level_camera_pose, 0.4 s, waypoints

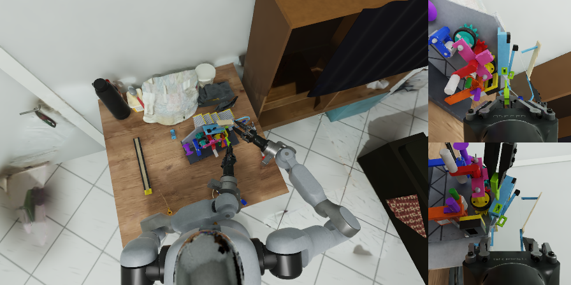R 90 1056 497, -81 -6 59, 11 -99 5, 60. L 63 1064 393, 7 24 97, 44 -88 18, 10. Camera 1264, -1 93 36, 100 1 0
R523764374419494559511401505060 L516766348507524597544412518010

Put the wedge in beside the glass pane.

R522766373419494559511401505019 L516766348507524597544412519000
